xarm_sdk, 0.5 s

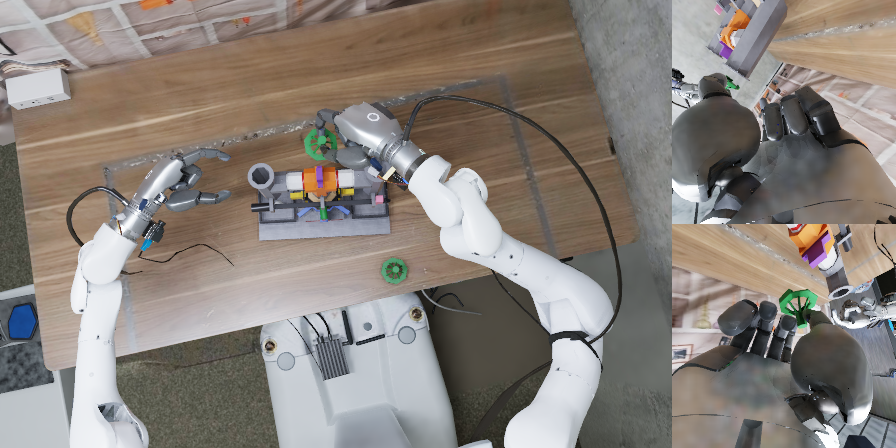R 610 -21 375, 14 55 -82, -99 9 -11, 13, tips -44 -147 236, -43 -169 235, -11 -127 172, 11 -127 167, 23 -134 139. L 598 177 306, -13 -88 -47, 99 -15 0, 59, tips -80 131 220, -80 203 222, -32 148 127, -13 151 125, 2 166 111. Camera 290 20 1384, 16 -3 -99, -21 -98 0
right.set_servo_cartesian([609.8, -20.7, 375.2, -172.5, 34.1, -90.8])
right.set_gripper_position(114)
right.move_thumb(-43.6, -147.5, 235.6)
right.move_index(-42.9, -169.3, 234.9)
right.move_middle(-10.8, -127.2, 172.5)
right.move_ring(10.7, -126.6, 166.7)
right.move_little(22.8, -133.9, 139.4)
left.set_servo_cartesian([597.9, 177.0, 305.8, -179.6, 62.3, 81.9])
left.set_gripper_position(536)
left.move_thumb(-80.4, 130.6, 220.2)
left.move_index(-79.6, 203.3, 221.6)
left.move_middle(-32.0, 147.9, 127.4)
left.move_ring(-13.1, 150.7, 125.4)
left.move_little(1.9, 165.8, 111.3)

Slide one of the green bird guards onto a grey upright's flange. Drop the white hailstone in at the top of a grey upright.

right.set_servo_cartesian([618.5, 61.0, 365.8, -176.4, 30.6, -95.0])
right.set_gripper_position(0)
right.move_index(-42.9, -169.2, 234.9)
left.set_servo_cartesian([596.7, 176.4, 304.8, -179.9, 62.8, 81.9])
left.set_gripper_position(557)
left.move_thumb(-80.2, 131.0, 220.2)
left.move_index(-79.3, 202.7, 221.6)
left.move_ring(-13.1, 150.7, 125.3)
